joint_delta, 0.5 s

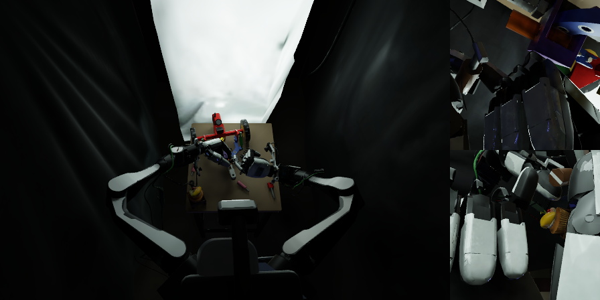R joints -46 -68 75 -45 83 -93, 430 -32 150, 22 73 -65, 28 -69 -67, 34, tips 49 99 62, 50 40 68, 27 74 -2, 39 71 -18, 48 69 -36. L joints 27 -67 74 68 -16 -69, 424 8 121, -35 -94 -4, 88 -31 -37, 14, tips 33 -98 63, 36 -46 71, 25 -74 9, 40 -72 -4, 57 -69 -15. Camera -100 38 1163, 49 -1 -87, 1 -100 1

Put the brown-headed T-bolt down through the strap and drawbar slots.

R494470492514479465497t500501500i500500500r500500500l500500500 L500500500500500500486t500500500i500500500
